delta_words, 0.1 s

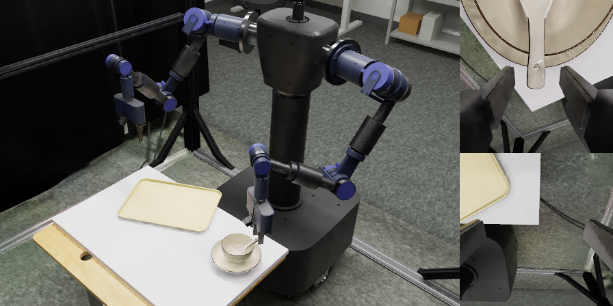R -415 1144 1810, 0 100 -2, -75 1 66, 90. L 100 1248 1296, -1 100 0, -32 -1 95, 41. Camera 1343, 0 56 83, 100 0 0

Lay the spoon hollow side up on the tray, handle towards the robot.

R left 2 up 2 near 1 tipaway 0 L down 2 near 1 tipaway 0 close 1
